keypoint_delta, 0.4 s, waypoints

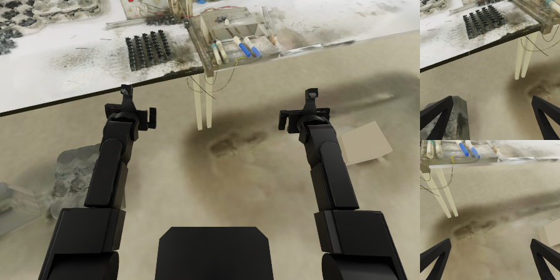R 300 513 392, 9 52 85, 99 -13 -3, 99. L -247 503 398, -9 50 86, 99 16 1, 99. Base. Camera 671, 0 87 49, 100 0 0

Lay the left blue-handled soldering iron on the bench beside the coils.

B519506500
